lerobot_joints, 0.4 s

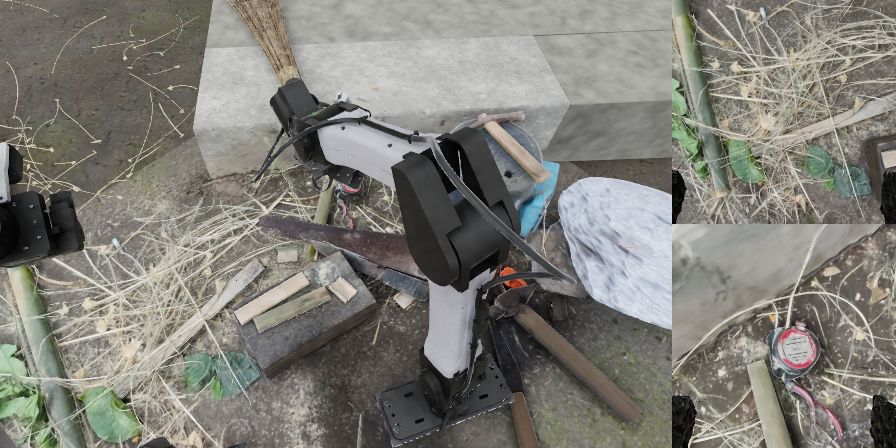R joints 15 104 77 -37 30 56, 435 -183 175, 50 -40 -77, -73 -68 -12, 85. L joints 12 76 97 -85 5 9, 267 254 356, 45 1 -90, 1 -100 0, 94. Camera -100 7 795, 53 -18 -83, -32 -95 0
{"right_j1.pos": 15.2, "right_j2.pos": 104.0, "right_j3.pos": 77.4, "right_j4.pos": -36.6, "right_j5.pos": 30.3, "right_j6.pos": 56.5, "right_grip.pos": 91, "left_j1.pos": 11.8, "left_j2.pos": 76.2, "left_j3.pos": 97.5, "left_j4.pos": -85.0, "left_j5.pos": 5.0, "left_j6.pos": 9.4, "left_grip.pos": 100}

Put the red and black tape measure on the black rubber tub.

{"right_j1.pos": 18.7, "right_j2.pos": 115.7, "right_j3.pos": 76.8, "right_j4.pos": -30.9, "right_j5.pos": 37.2, "right_j6.pos": 69.6, "right_grip.pos": 91, "left_j1.pos": 11.8, "left_j2.pos": 76.2, "left_j3.pos": 97.5, "left_j4.pos": -85.0, "left_j5.pos": 5.0, "left_j6.pos": 9.4, "left_grip.pos": 100}
